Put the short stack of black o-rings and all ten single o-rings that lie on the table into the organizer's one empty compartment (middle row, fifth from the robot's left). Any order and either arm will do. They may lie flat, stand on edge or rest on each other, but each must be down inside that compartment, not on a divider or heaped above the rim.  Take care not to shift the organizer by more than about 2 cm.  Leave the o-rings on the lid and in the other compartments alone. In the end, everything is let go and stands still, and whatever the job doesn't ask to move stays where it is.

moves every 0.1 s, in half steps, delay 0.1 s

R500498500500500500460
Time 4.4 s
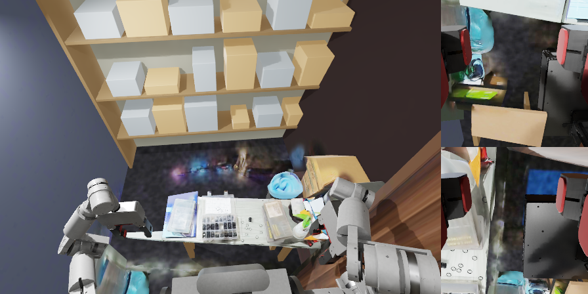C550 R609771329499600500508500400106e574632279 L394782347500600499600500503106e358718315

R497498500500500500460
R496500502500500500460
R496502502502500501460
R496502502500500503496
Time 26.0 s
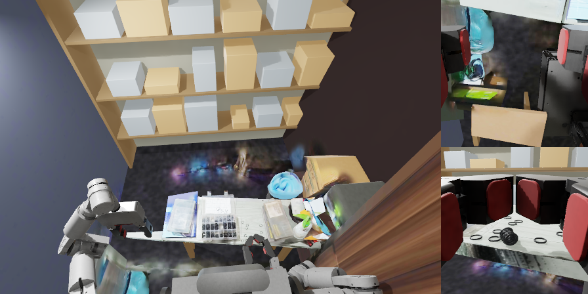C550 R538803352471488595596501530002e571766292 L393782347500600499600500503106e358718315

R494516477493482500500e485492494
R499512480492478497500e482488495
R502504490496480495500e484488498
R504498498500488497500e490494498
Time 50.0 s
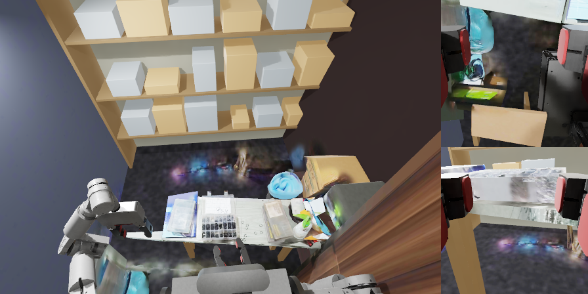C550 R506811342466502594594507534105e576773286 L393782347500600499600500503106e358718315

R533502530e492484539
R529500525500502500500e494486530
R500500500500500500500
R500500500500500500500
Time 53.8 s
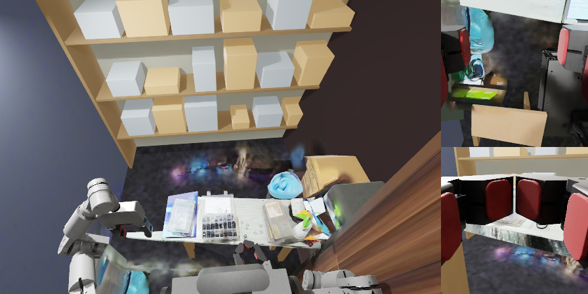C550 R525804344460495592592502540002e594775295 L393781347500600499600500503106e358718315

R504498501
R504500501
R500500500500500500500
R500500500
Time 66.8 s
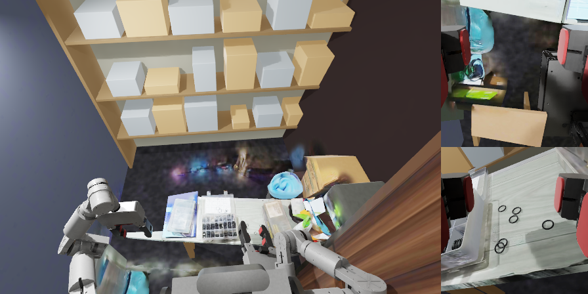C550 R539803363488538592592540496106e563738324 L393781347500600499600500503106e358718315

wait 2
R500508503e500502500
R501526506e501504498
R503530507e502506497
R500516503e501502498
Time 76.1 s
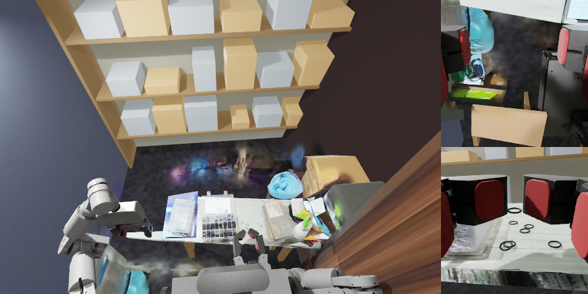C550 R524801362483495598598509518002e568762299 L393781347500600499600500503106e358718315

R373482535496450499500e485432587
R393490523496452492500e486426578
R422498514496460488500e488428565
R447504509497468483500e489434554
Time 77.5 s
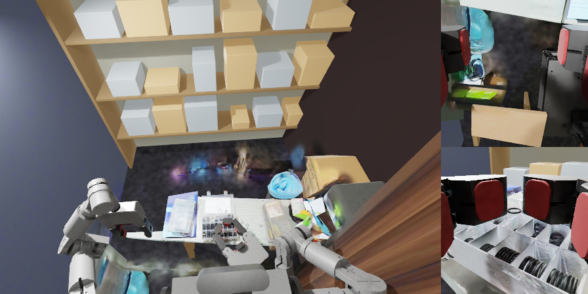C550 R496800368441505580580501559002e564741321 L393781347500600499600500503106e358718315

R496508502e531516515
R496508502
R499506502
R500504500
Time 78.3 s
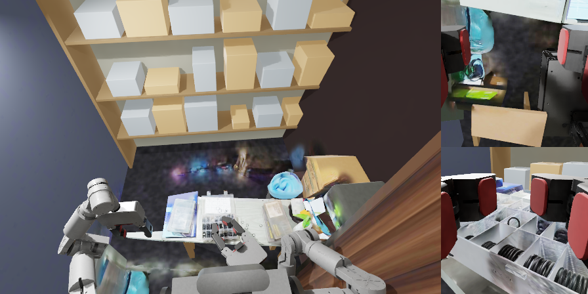C550 R495802369440505580580501560035e572745324 L393781347500600499600500503106e358718315

R500500500500500500511
R500488500500500500540e521502512
R500478500500500500540e526498518
R502486501500500500538
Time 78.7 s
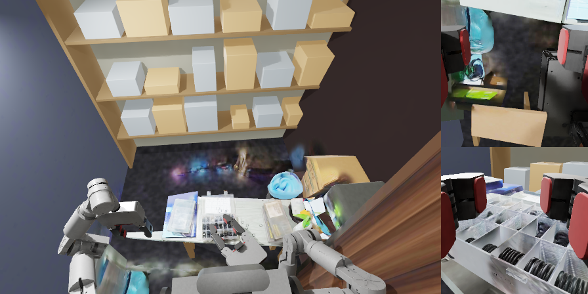C550 R495800368440505580580501560069e574746325 L393781347500600499600500503106e358718315

R500496500500500500540
R500500500500500500512
hold
hold
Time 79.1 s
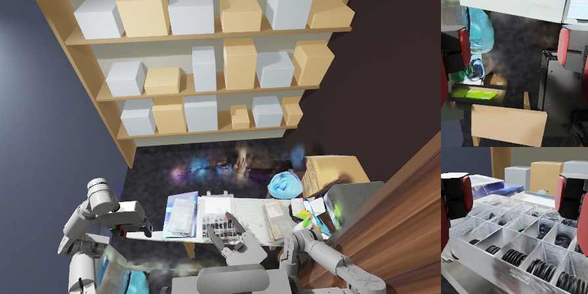C550 R495800368440506580580501560106e575745326 L393781347500600499600500503106e358718315

R503500495498498499500e498494503
R511500481494496498500e491484506
R522500469492494497500e483476507
R535500464490492493500e478468507
R550498467491492489500e476458510
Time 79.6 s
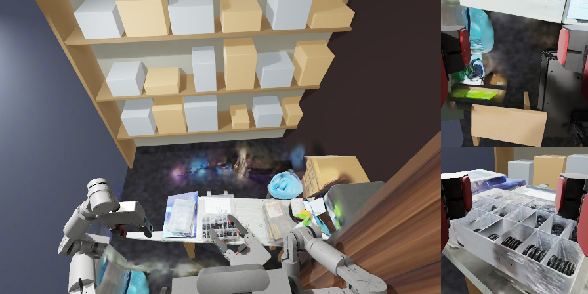C550 R499801363438511578578502562106e573742327 L393781347500600499600500503106e358718315

R562494478493494485500e474458509
R564490489497494483500e477460506
R554488496500496486500e482468505
R535488503501498491500e489482502
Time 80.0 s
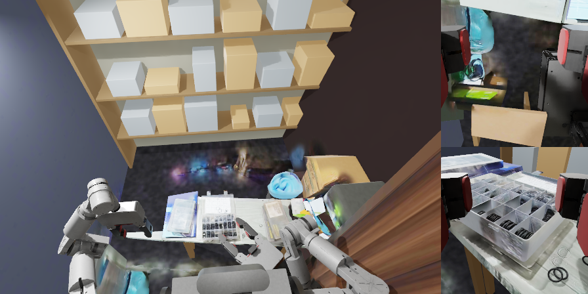C550 R511800359436521574575497566106e568734328 L393781347500600499600500503106e358718315

R514494500e496492502
hold
hold
hold
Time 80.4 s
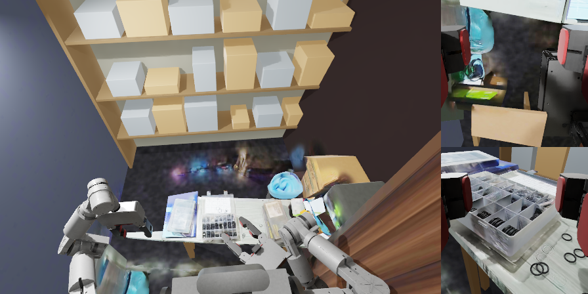C550 R514799359436523574575495566106e567732328 L393781347500600499600500503106e358718315

hold
R500522473490496498500e491496496
R506562421467490491500e478486489
R513568409464488489500e475484490
R506532453482494495500e486492492
R501506491
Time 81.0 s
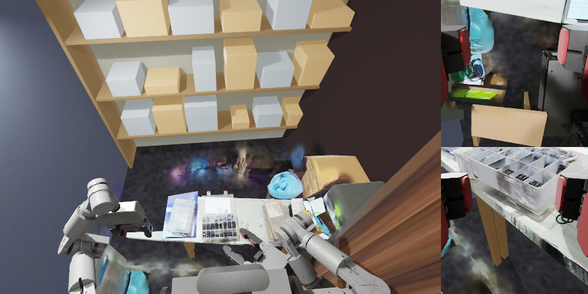C550 R516809345434539563570504571106e564730327 L393781347500600499600500503106e358718315

hold
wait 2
R499508502e501504498
R497524508e502508497
R496528509e502508497
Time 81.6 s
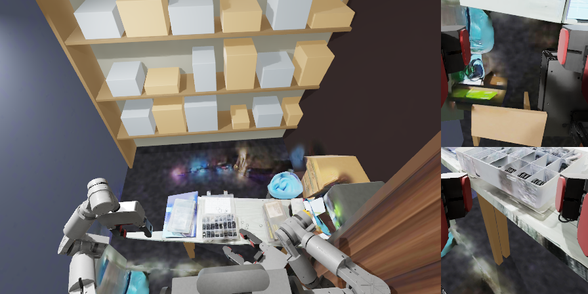C550 R515809347433538564570504571106e563730327 L393781347500600499600500503106e358718315

R498516506e503504500
hold
hold
hold
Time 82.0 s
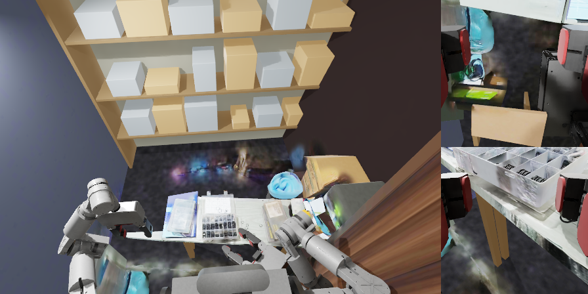C550 R514811348433538564570503571106e564731326 L393781347500600499600500503106e358718315

hold
R512504486500502500500e500520490
R535504461500506500500e502552472
R538500456500506500500e503556468
R520502475e501530481
R505502493
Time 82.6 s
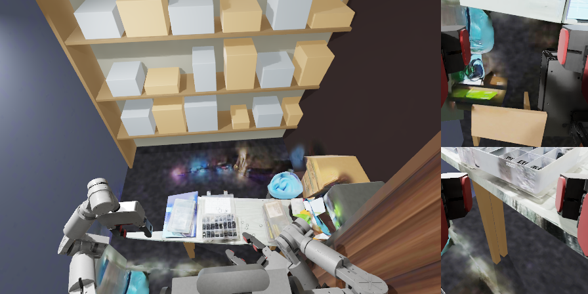C550 R519811342435537566572503569106e564738322 L393781347500600499600500503106e358718315

hold
hold
hold
R499486502500502503500e498498499
R498460503504502505500e498500499
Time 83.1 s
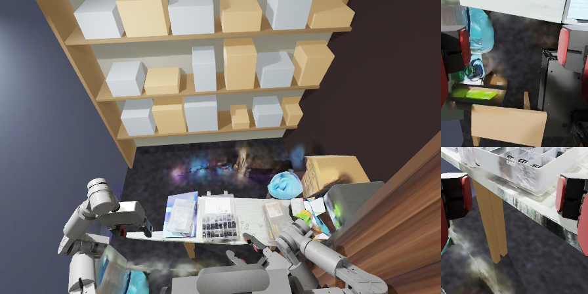C550 R520811342435537567572503569106e564739322 L393781347500600499600500503106e358718315

R498454503507500505500e498500499
R499476502e500502497
R500494500
hold
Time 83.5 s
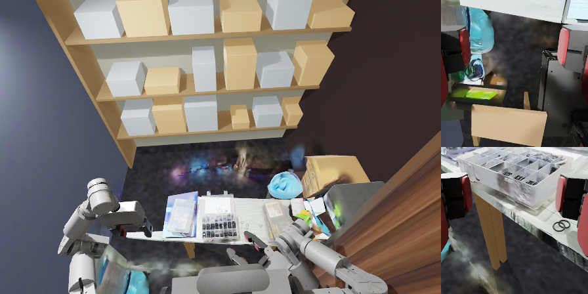C550 R520805342435534568573504568106e564739322 L393781347500600499600500503106e358718315

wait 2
R500498500500500500460
R500496500500500500460
R500496500500500500460
R500498500500500500460e516504509
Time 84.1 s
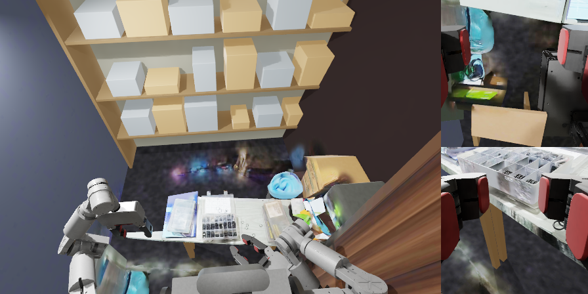C550 R521805342435535568573504568049e564739322 L393781347500600499600500503106e358718315

R499500502502500501483e516504509
R500500500500500500485
hold
hold
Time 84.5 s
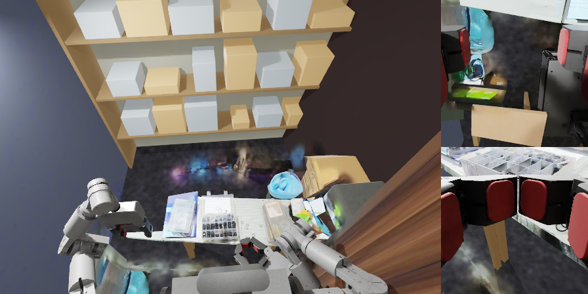C550 R520805341435534567573504569002e566740323 L393781347500600499600500503106e358718315

R499500502502500501505
R494500501502500501505e500504497
R486498500504502505500e499510492
R474498499506504509500e498524482
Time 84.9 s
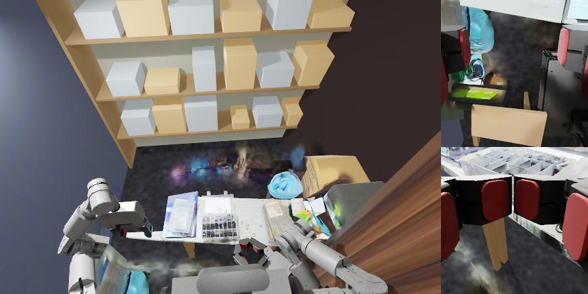C550 R519804342434532568573504568003e566741321 L393781347500600499600500503106e358718315

R467496501510508514500e500534473
R466494503510514517500e499544463
R471492506513520516500e499546456
R484492513514528515500e498550447
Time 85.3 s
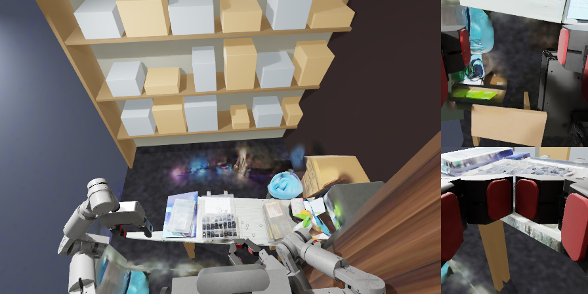C550 R513804343438521575578507563002e565748316 L393781347500600499600500503106e358718315

R501494516514534512500e499550443
R519498518513538509500e499548438
R536502518511540505500e500542437
R553508515510542500500e499538438
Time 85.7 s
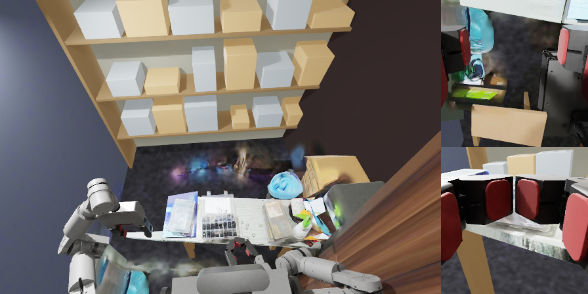C550 R514802347457508590590509542002e565758304 L393781347500600499600500503106e358718315

R564512510508540496500e500532441
R568514504505536493500e502526448
R562512499503532492500e501520457
R551510497503524492500e500514466
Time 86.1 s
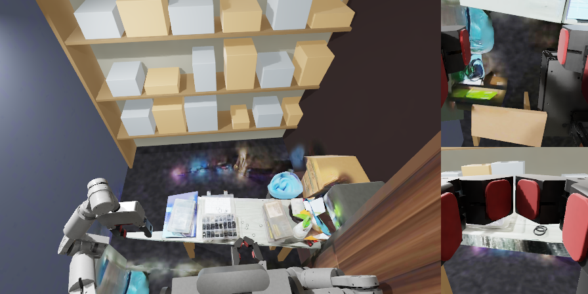C550 R528804349487503599599504513002e565764293 L393781347500600499600500503106e358718315

R532506496502514494500e501508481
R514502498500506497500e500502493
hold
hold
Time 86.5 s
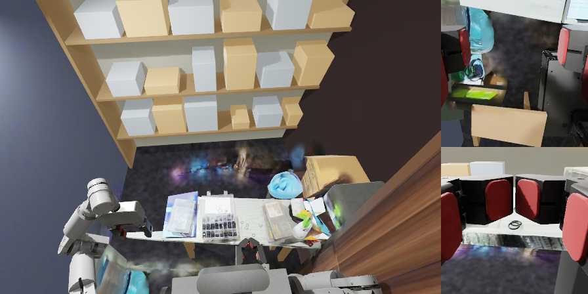C550 R533805348494503600600501506002e565765289 L393781347500600499600500503106e358718315

hold
hold
R500506503500500500540
R503514507500500500540
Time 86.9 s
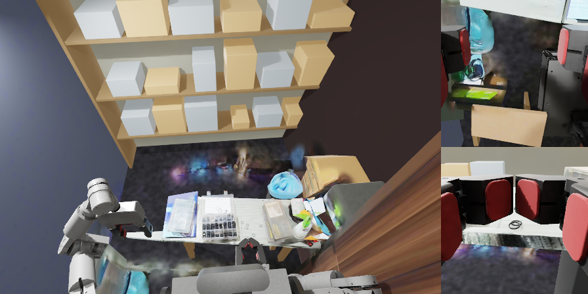C550 R533805348494503600600501506019e565765289 L393781347500600499600500503106e358718315

R501518506500500500515
R500522503498500499509
R502522501e520516492
R500522500499500502509e524518490
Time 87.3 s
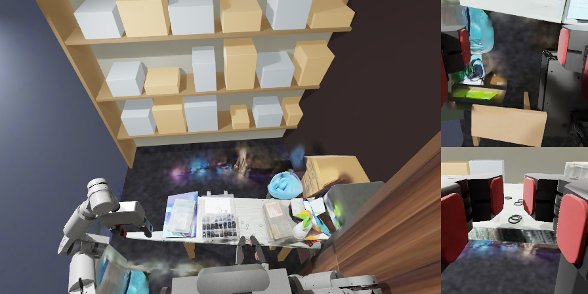C550 R533808349494503600600501506043e566766288 L393781347500600499600500503106e358718315

R498518499499498502505
R501518498
R502514501500500500509
R500512500
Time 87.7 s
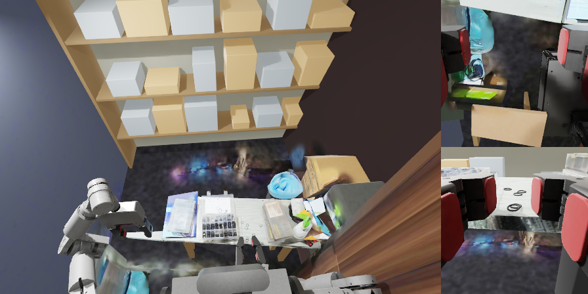C550 R533812350494504600600502506052e569769286 L393781347500600499600500503106e358718315

R500506500500500500460
R500502500500500500467e508506499
Re508506499
hold
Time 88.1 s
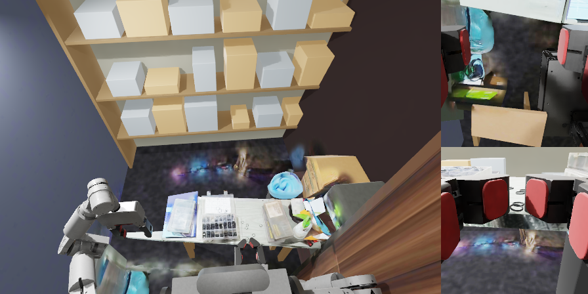C550 R532812349493503600600502507002e570769285 L393781347500600499600500503106e358718315

hold
hold
R500492500
R500482500503500500500
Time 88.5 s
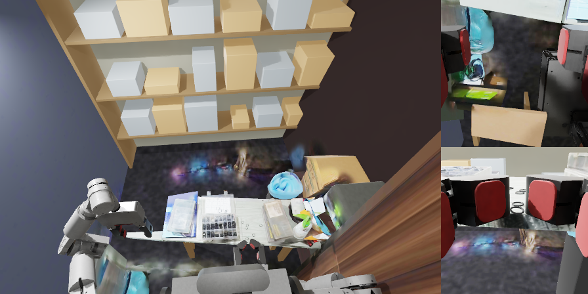C550 R532812349493503600600502507002e570770285 L393781347500600499600500503106e358718315

R500474500
R500472500504500501500
R500470500e510506502
R500470500506500499500e515508503
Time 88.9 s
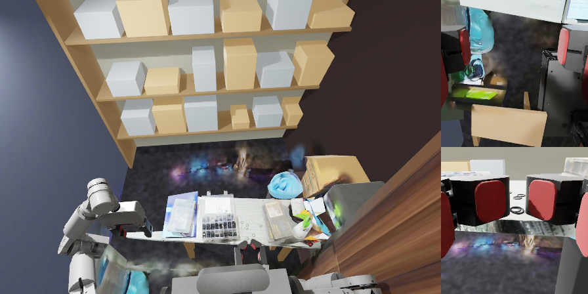C550 R533809349494502600600502506002e570769286 L393781347500600499600500503106e358718315

R497470500507500500500
R500470500
R500480500
R499492502
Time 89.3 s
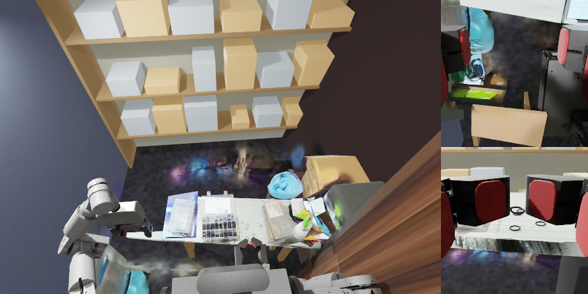C550 R533803348494499600600501506002e572770287 L393781347500600499600500503106e358718315

Re508506496
Re509506494
hold
hold
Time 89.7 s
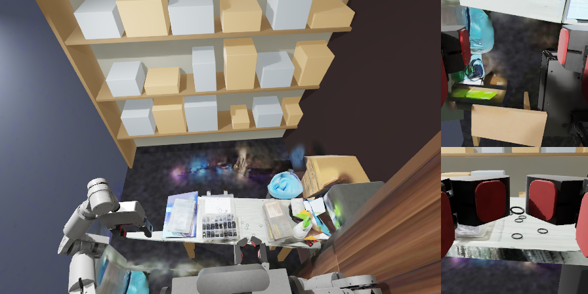C550 R532801349494498600600502506002e572770288 L393781347500600499600500503106e358718315

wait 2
R490500508502496501500e498498506
R458496524501488506500e492486529
R420494544498478510500e484470557
R395486558496468509500e479454583
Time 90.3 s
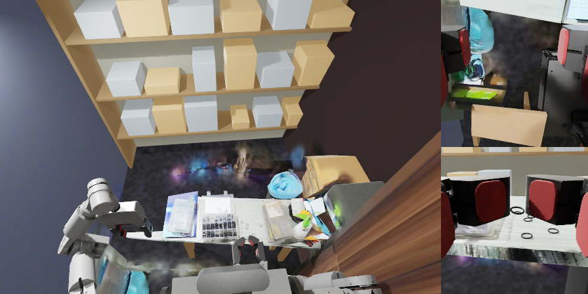C550 R527802352488498599599503512002e571768292 L393781347500600499600500503106e358718315

R388486555495462504500e477438592
R393484554498462499500e476428590
R410488544497464493500e476422579
R433496536498470489500e480424567
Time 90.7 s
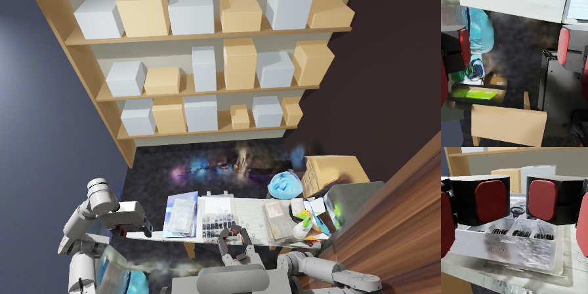C550 R502800364459502591591506541002e566754310 L393781347500600499600500503106e358718315

R459500530498478489500e484438547
R483498520500488493500e490460528
R494500508501494496500e496484509
hold
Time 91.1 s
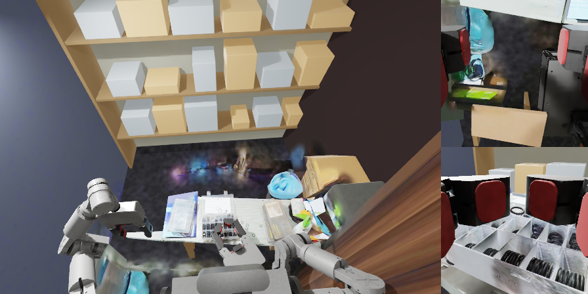C550 R497799369449505586586501551002e564745319 L393781347500600499600500503106e358718315

hold
hold
hold
R497504500
R494508501
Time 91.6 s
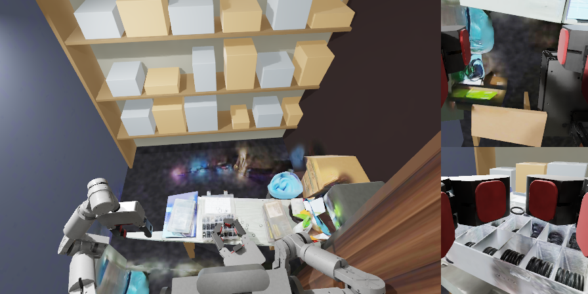C550 R497800368449505586586500551002e564744319 L393781347500600499600500503106e358718315

R495508504
R495508504e528522505
R495506504e534526507
R499508502
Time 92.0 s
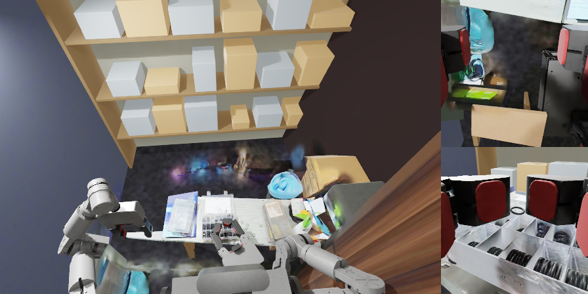C550 R495801369449505586586501552002e566746319 L393781347500600499600500503106e358718315

R497508500
R497504500
R499504502e525518503
R500504500e532522503
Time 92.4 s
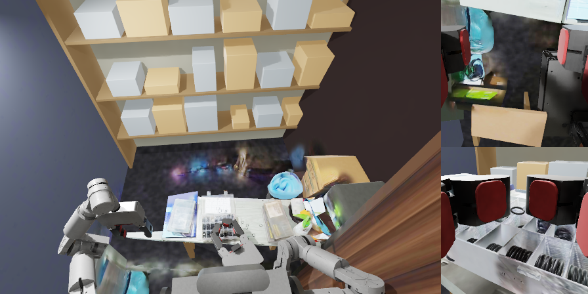C550 R494802369449505586586501551002e568748319 L393781347500600499600500503106e358718315

R502504501500502500535
R500500500500500500535
R500498500500500500509
R502498501500500500506e520512502
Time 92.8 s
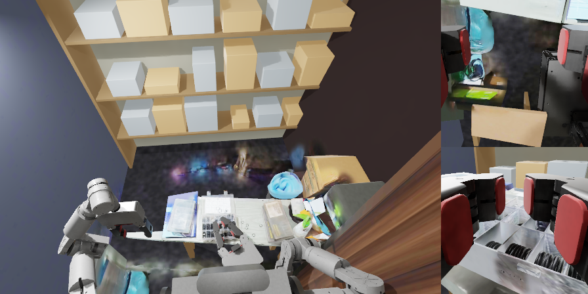C550 R495803369449505586586501551043e572751320 L393781347500600499600500503106e358718315

R500490500500500500466e524510507
R501484498500500500477
R502490501
hold
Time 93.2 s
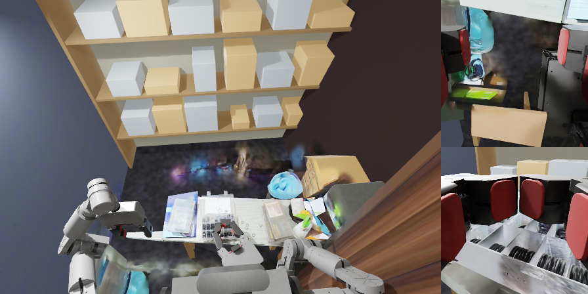C550 R494801368449506586586501551001e575751321 L393781347500600499600500503106e358718315

R500500500500500500506
R500500500500500500506
hold
hold
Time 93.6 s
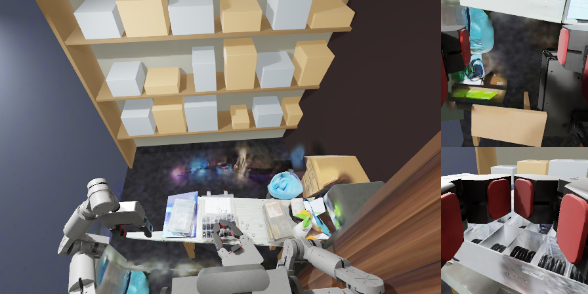C550 R494801368449506586586501551002e574752320 L393781347500600499600500503106e358718315

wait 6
R510500497500506503500e498510489
R536498491504518505500e489530460
R568496477506530509500e481550430
R592490457508540510500e476558405
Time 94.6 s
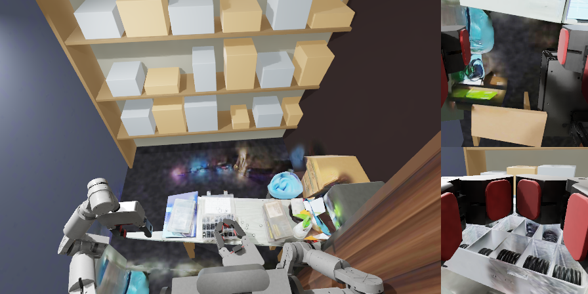C550 R502800368460501592592503540002e573757313 L393781347500600499600500503106e358718315

R605484444509544509500e476554395
R595482442507538505500e480538410
R563486456503524502500e487520442
R525496478502510501500e494508474
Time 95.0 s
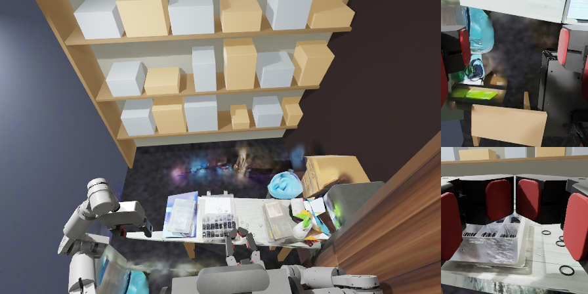C550 R521797356485496599599506515002e569765297 L393781347500600499600500503106e358718315

R505500496
hold
hold
hold
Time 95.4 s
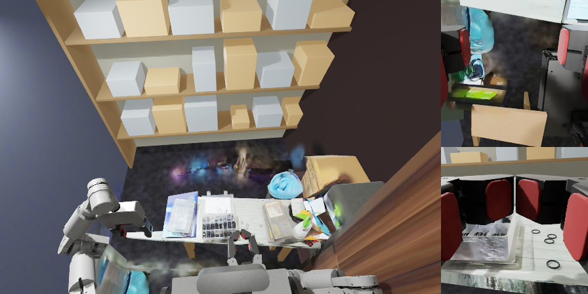C550 R522796356487494599599506514002e568766293 L393781347500600499600500503106e358718315

R523518492495510497500e494504484
R568552470486530492500e486510446
R576558461484534491500e483510437
R540532474492518494500e491504464
R510508492
